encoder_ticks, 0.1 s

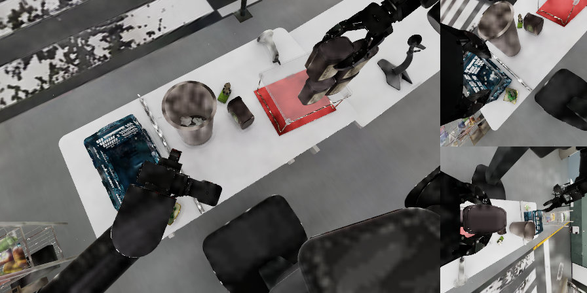R joints 39 -94 -34 -85 -50 -2 80, 418 -407 380, 11 71 -70, 99 -16 0, 65. L joints -82 60 -92 -136 -27 27 -83, 399 164 276, 27 2 -96, -60 79 -15, 88. Camera 208 104 956, 25 -16 -95, -54 -84 0
2488,980,1660,1084,1478,2026,2955,65,1121,2729,997,500,1743,2355,1106,88

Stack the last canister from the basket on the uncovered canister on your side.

2505,972,1670,1126,1474,1978,2967,50,1121,2729,997,500,1743,2355,1106,89
